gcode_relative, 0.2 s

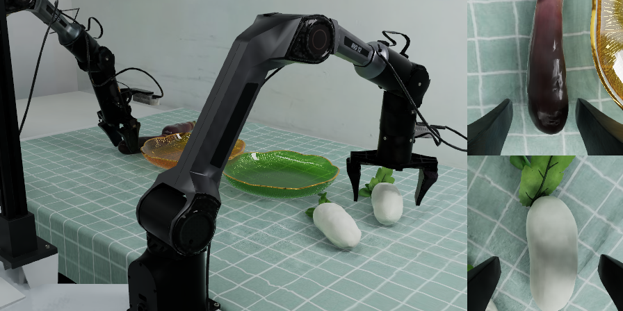R 459 -335 44, 14 13 -98, 57 -82 -2, 101. L 366 326 29, 28 -2 -96, -5 -100 1, 65. Camera -415 -796 403, 69 66 -29, 69 -72 0

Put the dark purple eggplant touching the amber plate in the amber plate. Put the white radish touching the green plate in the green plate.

T1 G91 G1 X0.5 Y-0.3 Z-5.0 A-0.1 B0.6 C-0.2 S102.7
T2 G91 G1 X0.0 Y0.0 Z0.0 A0.0 B0.0 C0.0 S64.4
